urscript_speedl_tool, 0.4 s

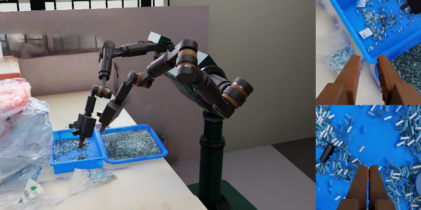R -378 796 1608, -24 91 -32, -49 17 85, 1. L -241 643 1458, -49 87 10, 26 3 96, 14. Base. Head 0 62. Camera 840, 0 34 94, 100 0 0

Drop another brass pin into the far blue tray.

speedl(in_tool([0.002, 0.004, 0.007, 0.00, 0.01, 0.00]), a=5) # right
rq_move(255) # right
speedl(in_tool([0.000, 0.000, 0.000, 0.00, 0.00, 0.00]), a=5) # left
rq_move(204) # left
set_base([0.000, 0.000, 0.000])
set_head([0.00, 0.00])
